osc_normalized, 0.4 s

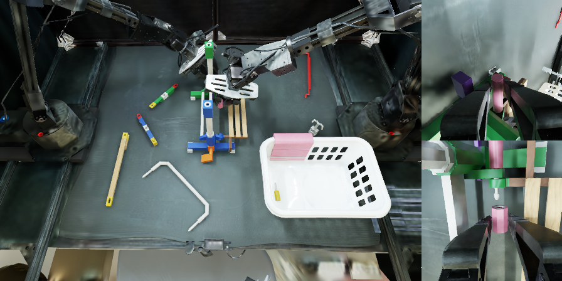R 93 -17 44, 25 29 -92, 0 -95 -30, 15. L 192 -8 46, -15 -71 -68, 0 -69 72, 12. Camera -399 -5 674, 50 2 -87, 1 -100 -2

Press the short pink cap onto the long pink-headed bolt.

[0.017, 0.001, -0.002, 0.000, 0.000, 0.000, 1.00, 0.000, 0.000, 0.000, 0.000, 0.000, 0.000, 1.00]
